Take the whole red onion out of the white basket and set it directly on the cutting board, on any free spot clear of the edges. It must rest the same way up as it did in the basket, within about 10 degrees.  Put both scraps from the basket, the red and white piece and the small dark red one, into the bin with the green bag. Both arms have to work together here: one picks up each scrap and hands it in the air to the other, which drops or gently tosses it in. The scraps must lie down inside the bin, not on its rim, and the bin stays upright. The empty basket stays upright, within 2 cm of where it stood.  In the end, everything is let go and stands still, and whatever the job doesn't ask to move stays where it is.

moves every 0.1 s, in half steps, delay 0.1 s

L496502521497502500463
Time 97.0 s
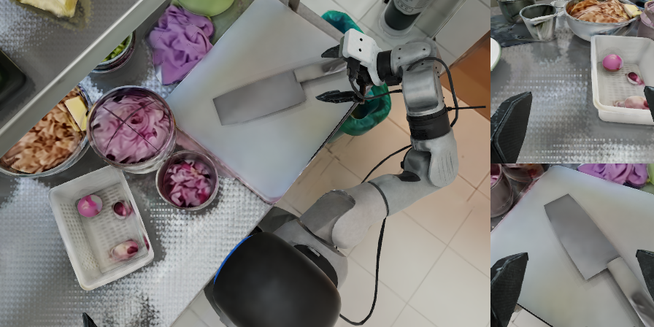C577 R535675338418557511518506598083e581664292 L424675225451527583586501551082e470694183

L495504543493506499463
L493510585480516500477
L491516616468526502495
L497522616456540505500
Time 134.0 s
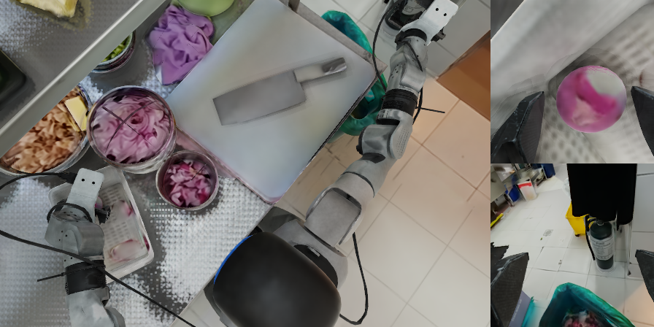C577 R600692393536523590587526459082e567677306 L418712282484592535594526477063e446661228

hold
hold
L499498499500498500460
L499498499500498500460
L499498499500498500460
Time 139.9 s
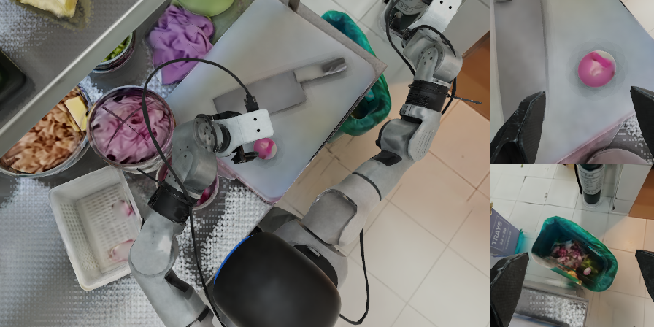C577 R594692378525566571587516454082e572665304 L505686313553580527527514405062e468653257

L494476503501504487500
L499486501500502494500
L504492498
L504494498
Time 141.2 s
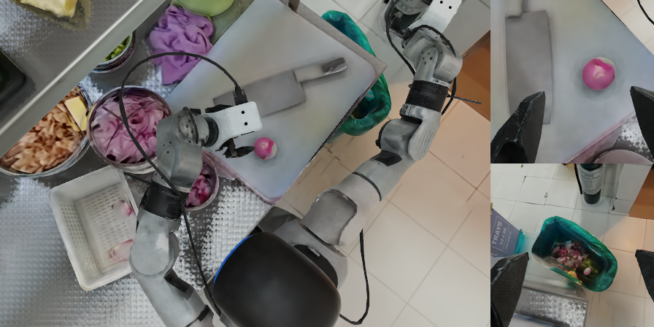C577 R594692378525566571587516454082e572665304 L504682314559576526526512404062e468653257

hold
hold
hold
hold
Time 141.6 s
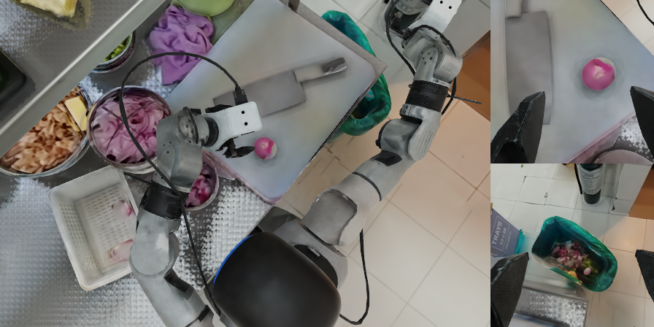C577 R594692378525566571587516454082e572665304 L504682314560576526526512404062e468653257

hold
hold
hold
hold
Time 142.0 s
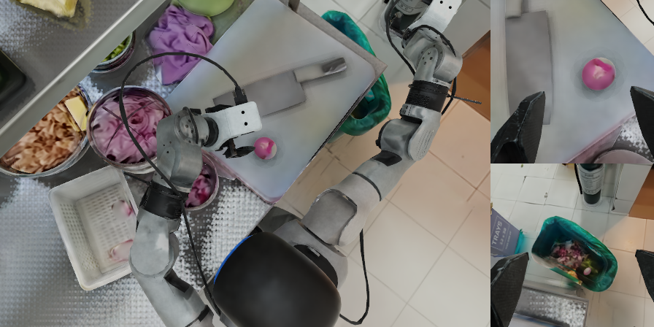C577 R594692378525566571587516454082e572665304 L504682314560576526526512404062e468653257

done
